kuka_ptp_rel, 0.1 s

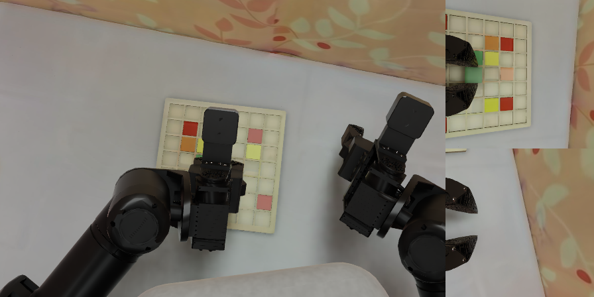R joints 3 -21 17 -121 -75 47 -75, 401 -191 67, 52 -16 -84, -31 -95 -1, 33. L joints 3 13 -29 -118 77 56 81, 325 54 41, 42 1 -91, 1 -100 0, 23. Camera 169 27 1013, 18 3 -98, 14 -99 0

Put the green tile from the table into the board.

R: GRIP(33.7)
L: PTP_REL {A1 -0.72, A2 0.24, A3 -1.38, A4 0.83, A5 0.01, A6 -1.59, A7 0.00}
L: GRIP(16.3)
